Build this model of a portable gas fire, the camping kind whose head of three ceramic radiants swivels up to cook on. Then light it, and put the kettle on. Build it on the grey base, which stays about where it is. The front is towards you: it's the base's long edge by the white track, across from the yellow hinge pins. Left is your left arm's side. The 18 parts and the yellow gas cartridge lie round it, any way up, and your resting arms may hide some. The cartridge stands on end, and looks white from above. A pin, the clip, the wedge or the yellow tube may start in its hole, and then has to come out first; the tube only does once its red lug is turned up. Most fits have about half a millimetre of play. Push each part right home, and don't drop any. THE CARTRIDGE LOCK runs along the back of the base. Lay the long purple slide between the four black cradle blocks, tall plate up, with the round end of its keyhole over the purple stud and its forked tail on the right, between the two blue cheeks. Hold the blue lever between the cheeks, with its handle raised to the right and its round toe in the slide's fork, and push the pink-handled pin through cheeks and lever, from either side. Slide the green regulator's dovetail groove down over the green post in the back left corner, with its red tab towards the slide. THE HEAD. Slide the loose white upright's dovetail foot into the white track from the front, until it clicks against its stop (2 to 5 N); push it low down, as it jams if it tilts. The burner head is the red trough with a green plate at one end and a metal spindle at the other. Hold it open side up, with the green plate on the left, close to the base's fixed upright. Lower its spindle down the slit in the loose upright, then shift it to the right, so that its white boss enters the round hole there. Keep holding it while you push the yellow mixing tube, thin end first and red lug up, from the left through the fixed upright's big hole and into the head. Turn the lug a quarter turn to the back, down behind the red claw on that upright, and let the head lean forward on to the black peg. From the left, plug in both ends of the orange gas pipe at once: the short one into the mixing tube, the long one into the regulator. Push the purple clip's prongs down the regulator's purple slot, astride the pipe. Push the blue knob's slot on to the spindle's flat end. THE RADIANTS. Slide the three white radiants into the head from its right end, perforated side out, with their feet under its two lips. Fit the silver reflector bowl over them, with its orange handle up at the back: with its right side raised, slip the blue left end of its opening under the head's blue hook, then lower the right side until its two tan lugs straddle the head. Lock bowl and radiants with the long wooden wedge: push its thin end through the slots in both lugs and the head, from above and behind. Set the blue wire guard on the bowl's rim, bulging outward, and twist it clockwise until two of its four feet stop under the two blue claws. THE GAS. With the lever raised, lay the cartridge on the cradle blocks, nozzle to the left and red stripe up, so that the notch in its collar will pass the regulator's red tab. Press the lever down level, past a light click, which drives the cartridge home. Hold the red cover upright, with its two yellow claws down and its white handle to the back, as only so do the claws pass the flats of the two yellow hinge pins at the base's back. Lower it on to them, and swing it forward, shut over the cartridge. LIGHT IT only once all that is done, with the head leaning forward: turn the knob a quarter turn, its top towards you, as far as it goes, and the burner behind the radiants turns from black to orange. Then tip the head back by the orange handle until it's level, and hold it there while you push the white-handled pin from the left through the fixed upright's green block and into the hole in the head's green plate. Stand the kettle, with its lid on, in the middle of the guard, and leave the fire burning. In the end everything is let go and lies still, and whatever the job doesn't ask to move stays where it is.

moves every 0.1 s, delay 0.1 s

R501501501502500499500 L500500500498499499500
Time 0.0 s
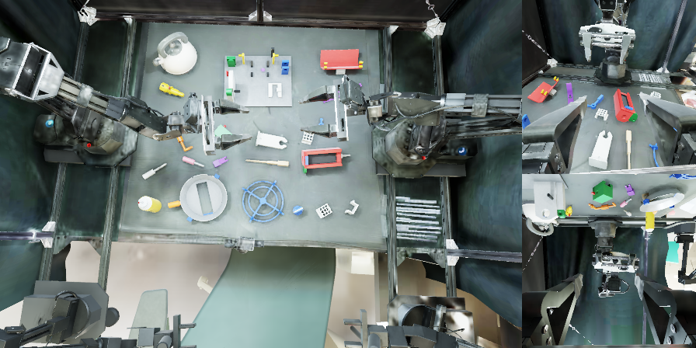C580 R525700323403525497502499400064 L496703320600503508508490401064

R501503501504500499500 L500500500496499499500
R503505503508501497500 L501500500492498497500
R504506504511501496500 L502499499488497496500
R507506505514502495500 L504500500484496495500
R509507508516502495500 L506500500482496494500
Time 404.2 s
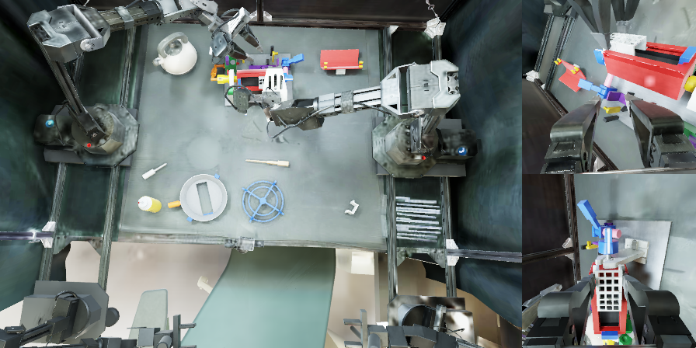C580 R510729361495570571501571430031 L499725379573562472432561459029

R492500500
R492500500
R492500500
R493500500
R494500500
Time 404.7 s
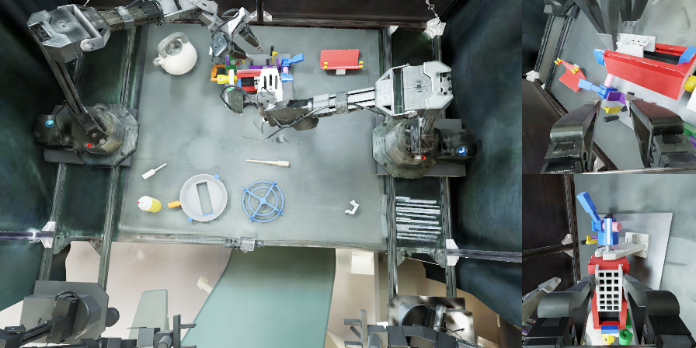C580 R507729360495570571501571430031 L499725379573562472432561459029

R494500500
R495500500
R497500500
hold
hold
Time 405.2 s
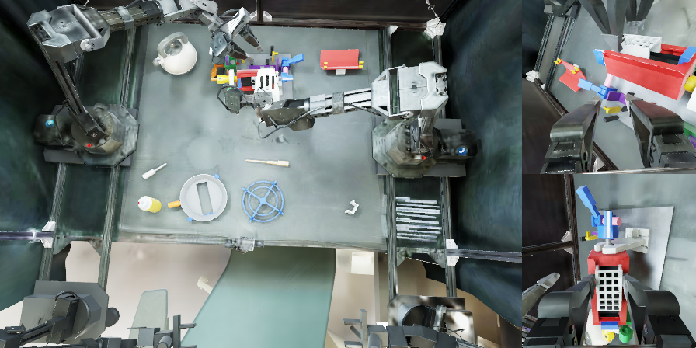C580 R505729360495570571501571430031 L499725379573562472432561459029

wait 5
R499499501500500500515
R499499501500500500515
R500500501500501500513
hold
hold
hold
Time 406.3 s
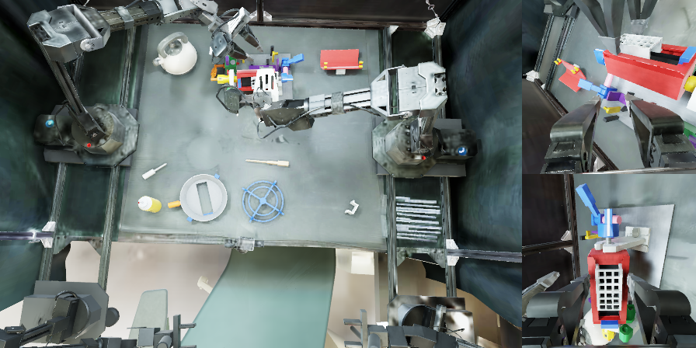C580 R504729360495570571501571430045 L499725379573562472432561459029

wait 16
R501498497
R501495495
R502491490500498499500
R501486484500496499500
R500484481500492498500
R501484482500488497500
R505490485500485494500
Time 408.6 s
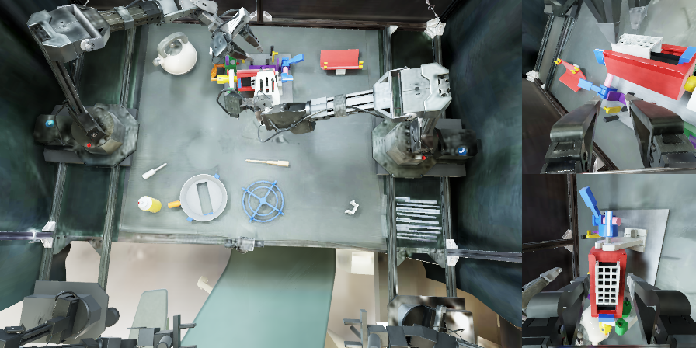C580 R505727357495570571506571430045 L499725379573562472432561459029

R507495486500482493500
R510498485500481492500
R512499482501481493500
R514500479501480493509
R516502477501480492509
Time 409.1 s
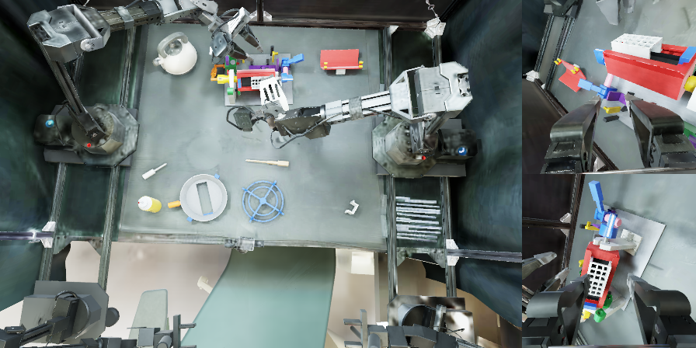C580 R508726351485571569531569435047 L499725379573562472432561459029

R519503474501480491505 L499497498499500500500
R521504472501480491500 L499493497
R523504470501480492500 L503486489497500501500
R524505469500480492500 L506479481495500501500
R524506469500481492500 L512477471496500501500
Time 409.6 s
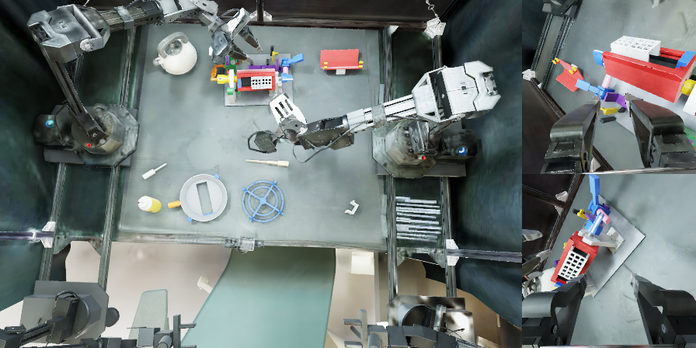C580 R516728341476573564557564448053 L499724378572563470432558455029

R524507470500483492500 L517480465496501500500
R521506476501487493500 L516484469
R521507476501487494500 L517488470498500499500
R523507475501486493500 L519491469498499500500
R522507476500487493500 L519493469498500500500
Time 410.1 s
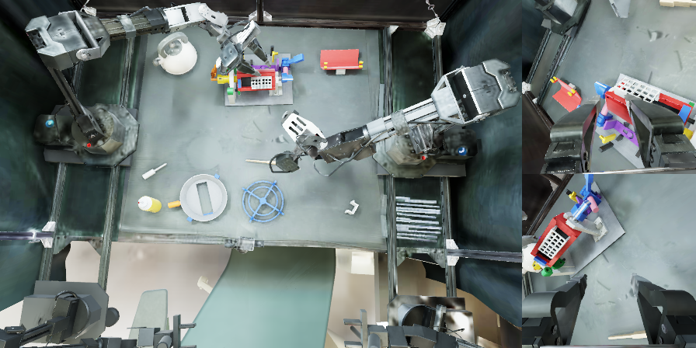C580 R524730330470575558572558463053 L506720364570562466430553452029

R522508474500487493500 L520495467498500499500
R524509474500486493500 L521498467498500499500
R523508474501486493500 L520501469
R524508474501487493500 L521504468498500500500
R524509475501487493500 L523506468497499500500
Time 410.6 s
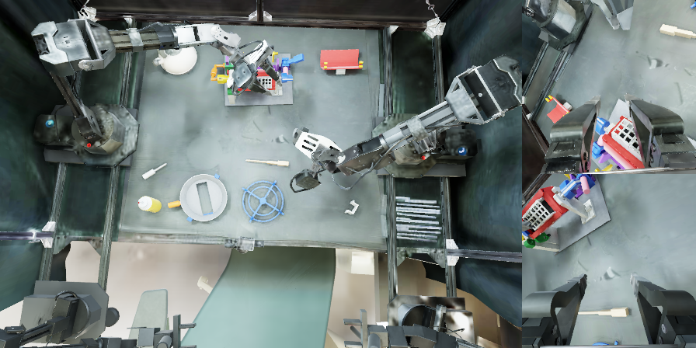C580 R531732320466578553582552476053 L513720350570562464430551450029

R525509476501487493500 L523506468497500500500
R525509476501487493500 L523507467497500500500
R525509475501486493500 L523507467498500500500
R525509475501486492500 L523507467498499500500
R526509476501486492500 L524507466498499501500
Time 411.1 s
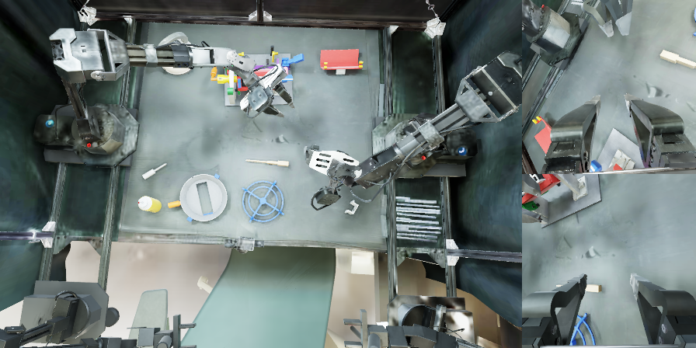C580 R540734308463581546589545494053 L522725334569561461429547448029

R526509477502487492500 L524507467497499500500
R526510478502487492500 L524508468
R526510477502486492500 L523509468498500500500
R526509477502486492500 L524508468497500500500
R524508478501487493500 L522507470
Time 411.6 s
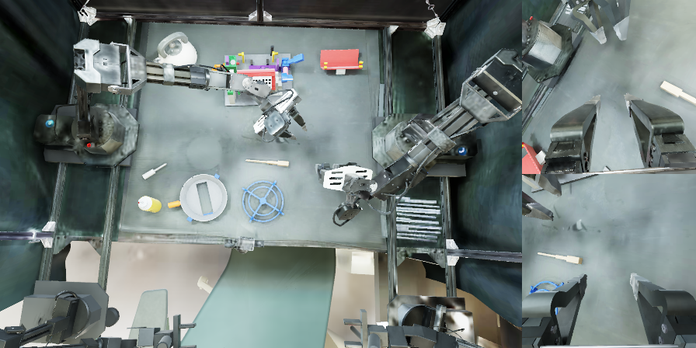C580 R547737298462584540592537509053 L531730320568561459428544446029

R524509479502486493500 L523508471498500500500
R525509479502486492500 L523508469497500500500
R523509481502487493500 L521507472
R523510482502486492500 L521509472498500500500
R523510481502485492500 L523510472497499500500
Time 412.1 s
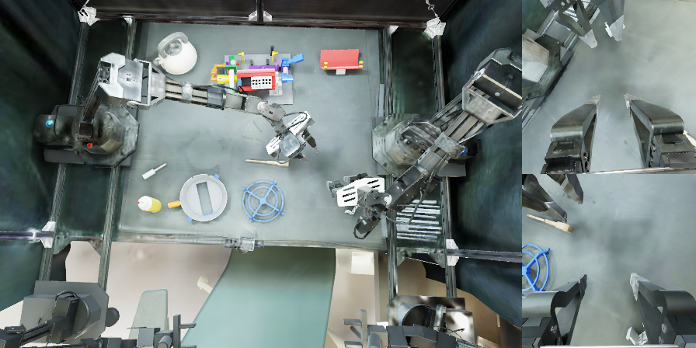C580 R556739286463587532591529529053 L540736305567560456427539443029

R521510483503487493500 L520508476
R522511481503485492500 L519508477497500499500
R523510478502483491500 L519509478496500499500
R517508484502488493500 L514504485
R516507484501487493500 L510500491
